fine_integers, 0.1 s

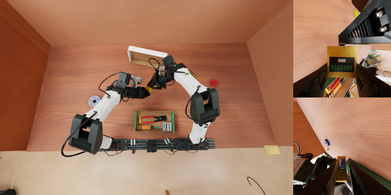R 355 1 113, -12 74 -66, -25 -67 -70, 28. L 298 32 114, 11 -74 -67, -23 -67 70, 56. Camera 39 25 878, 30 0 -95, -1 -100 0
35516,132,11313,-23001,2306,2632,2818,29781,3170,11406,23057,-2192,2452,5569

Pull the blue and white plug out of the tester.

35505,164,11318,-22974,2304,2653,0,29746,3186,11453,23044,-2247,2412,1504
